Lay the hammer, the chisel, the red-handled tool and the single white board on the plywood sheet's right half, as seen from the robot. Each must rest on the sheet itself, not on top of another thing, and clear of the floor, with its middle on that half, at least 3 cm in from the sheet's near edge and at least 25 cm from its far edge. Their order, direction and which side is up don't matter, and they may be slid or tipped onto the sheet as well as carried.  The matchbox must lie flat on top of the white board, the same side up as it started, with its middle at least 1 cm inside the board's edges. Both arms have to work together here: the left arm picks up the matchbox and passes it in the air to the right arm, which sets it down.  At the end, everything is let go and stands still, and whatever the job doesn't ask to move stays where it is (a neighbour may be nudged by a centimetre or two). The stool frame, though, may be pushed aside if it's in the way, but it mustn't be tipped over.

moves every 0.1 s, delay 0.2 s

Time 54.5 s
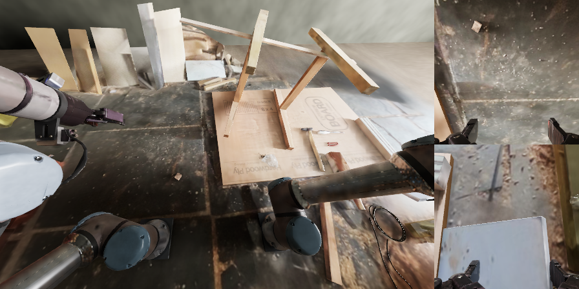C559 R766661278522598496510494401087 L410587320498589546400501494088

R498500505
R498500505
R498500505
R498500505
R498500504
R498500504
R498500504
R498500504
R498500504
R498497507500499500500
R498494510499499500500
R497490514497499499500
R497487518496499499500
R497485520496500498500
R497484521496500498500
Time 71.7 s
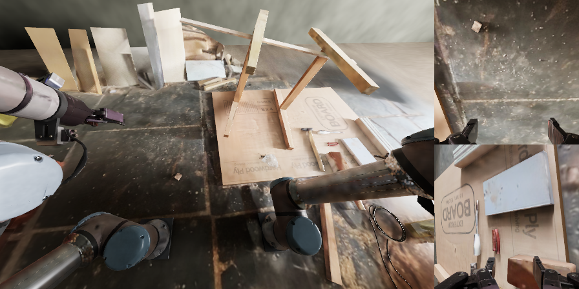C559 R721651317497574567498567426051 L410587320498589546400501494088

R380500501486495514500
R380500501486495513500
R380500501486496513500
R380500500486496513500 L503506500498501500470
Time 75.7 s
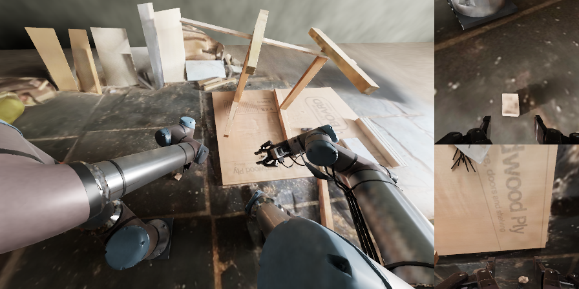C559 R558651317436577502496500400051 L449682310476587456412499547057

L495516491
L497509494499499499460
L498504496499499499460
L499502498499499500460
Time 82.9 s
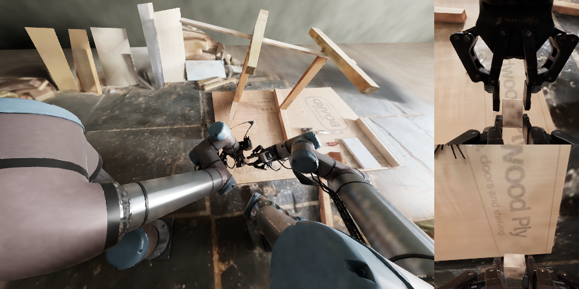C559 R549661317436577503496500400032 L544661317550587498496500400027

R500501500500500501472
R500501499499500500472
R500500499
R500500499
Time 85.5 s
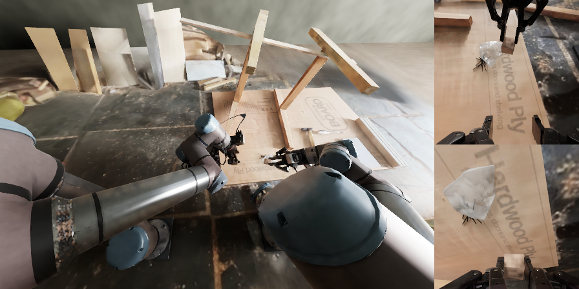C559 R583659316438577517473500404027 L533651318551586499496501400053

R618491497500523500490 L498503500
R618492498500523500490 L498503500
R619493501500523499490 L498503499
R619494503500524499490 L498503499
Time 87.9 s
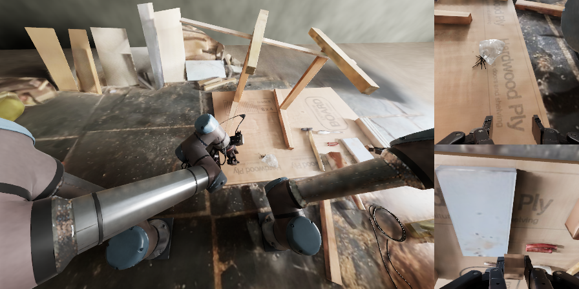C559 R747660341490577563401500485027 L533651318550587498496500400053

R525551509
R515541506
R508527503
R504516502
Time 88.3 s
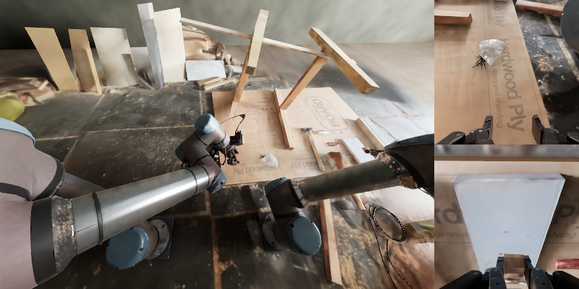C559 R758673344493577564401499489027 L533651318550587498496500400053

R502508501
R501504501
hold
hold
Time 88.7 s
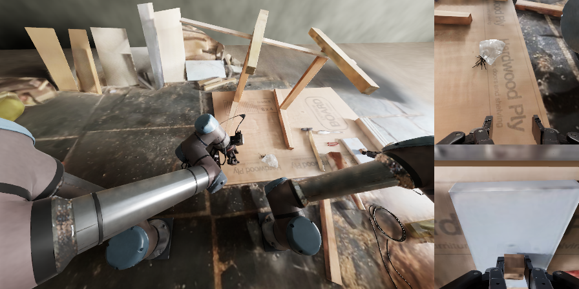C559 R759679345493577564401499490027 L533651318550587498496500400053

hold
hold
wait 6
R501498500500500500529
R501497500500500500529
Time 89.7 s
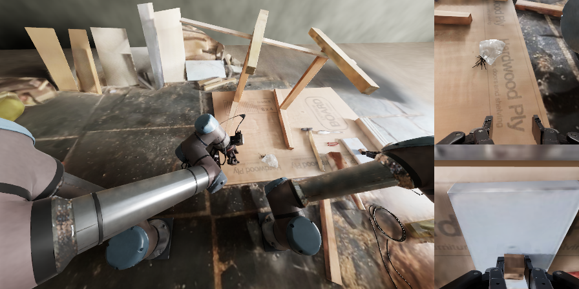C559 R759679345493576564401499490027 L533651318550587498496500400053

R501493498500500500529
R501489497500500499529
R501477493500500499522
R502466490500500499506
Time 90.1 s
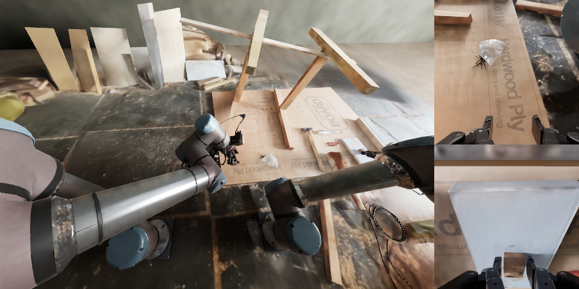C559 R759679345493576564401499490042 L533651318550586498496500400053

R502451484
R502440481
R503436480
R503438480
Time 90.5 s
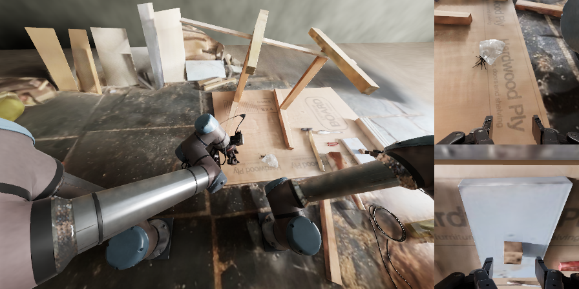C559 R760671343493576564401500490056 L533651318550586498496500400053

R502449484
R502460487
R501474491
R501484495
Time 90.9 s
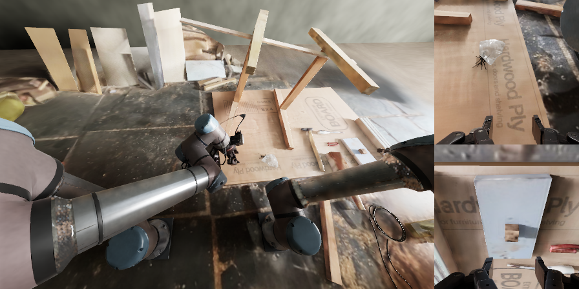C559 R760657339493577564401500490056 L533651318550586498496500400053

R501492497
R501496498
R501498499
R501499499
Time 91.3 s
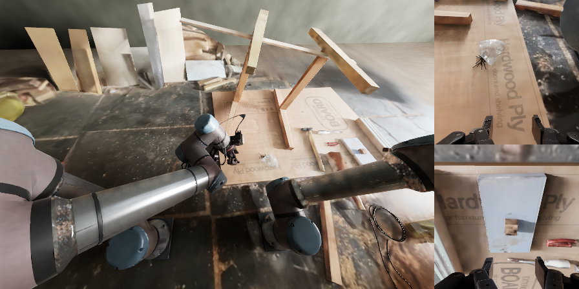C559 R760652337493577564401500490056 L533651318550586498496500400053

hold
hold
hold
hold
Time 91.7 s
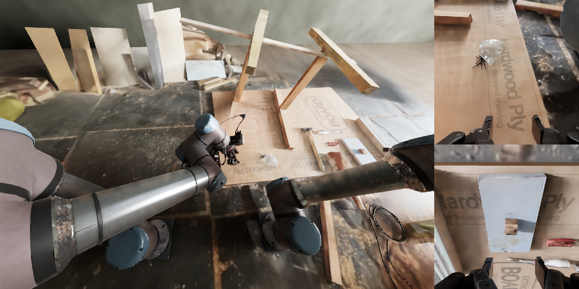C559 R760652337493577564401500490056 L533651318550586498496500400053

hold
hold
hold
hold
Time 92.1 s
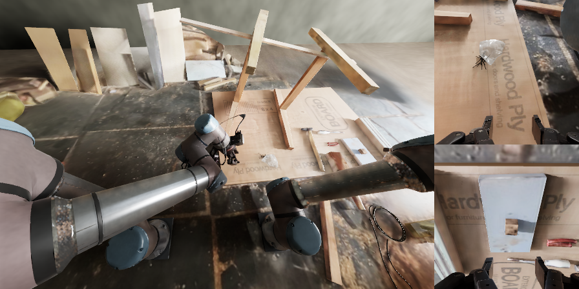C559 R760652337493577564401500490056 L533651318550586498496500400053

hold
hold
hold
hold
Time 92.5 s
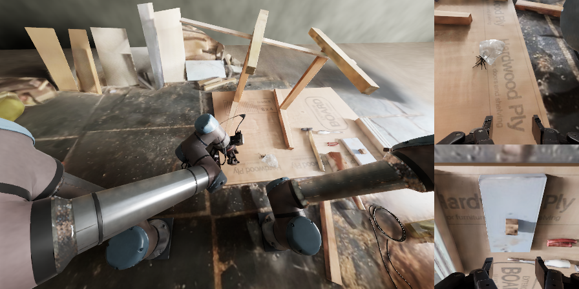C559 R760652337493577564401500490056 L533651318550586498496500400053

done
